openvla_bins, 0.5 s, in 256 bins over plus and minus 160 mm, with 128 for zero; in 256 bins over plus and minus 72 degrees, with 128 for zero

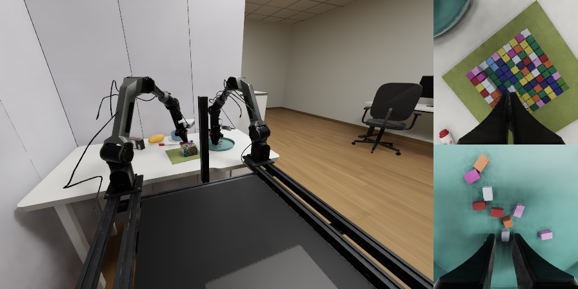R -11 -11 1106, 2 93 37, 60 29 -75, 18. L -189 -25 972, 25 89 38, -12 42 -90, 0. Camera 442, 0 -92 -39

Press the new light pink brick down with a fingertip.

128 128 127 128 128 128 47 128 128 128 128 128 128 0
